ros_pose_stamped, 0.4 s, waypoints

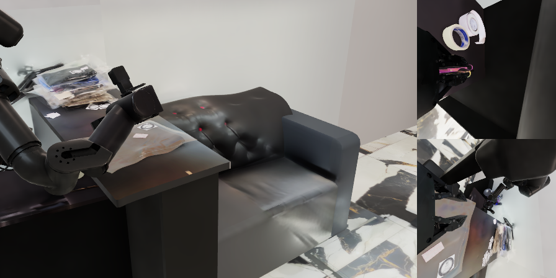R 322 -56 449, -40 77 -49, 89 47 0, 42. L 243 368 115, 90 -17 -41, -13 -98 12, 18. Camera 52 -1306 944, 43 80 -41, 88 -48 0
right_pose: {position: {x: 0.3220, y: -0.0557, z: 0.4493}, orientation: {x: -0.446, y: -0.740, z: -0.262, w: 0.431}}
right_gripper: {position: 0.0422}
left_pose: {position: {x: 0.2428, y: 0.3680, z: 0.1154}, orientation: {x: 0.839, y: -0.023, z: 0.536, w: 0.087}}
left_gripper: {position: 0.0177}

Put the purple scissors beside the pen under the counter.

right_pose: {position: {x: 0.3223, y: -0.0561, z: 0.4499}, orientation: {x: -0.446, y: -0.740, z: -0.261, w: 0.430}}
right_gripper: {position: 0.0429}
left_pose: {position: {x: 0.3431, y: 0.3825, z: 0.0468}, orientation: {x: 0.861, y: 0.002, z: 0.508, w: 0.020}}
left_gripper: {position: 0.0000}
